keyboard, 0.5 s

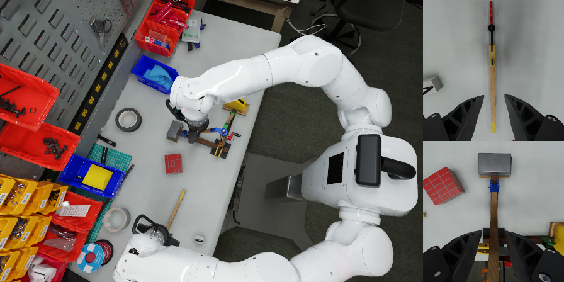R -48 808 264, 1 100 0, 36 -1 93, 29. L -174 887 -91, 3 99 12, -91 -2 41, 28. Camera 966, 0 96 27, 100 0 0

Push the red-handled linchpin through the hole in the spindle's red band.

R> d10 r45 w45 k1 e27 j18 x12 L> x1
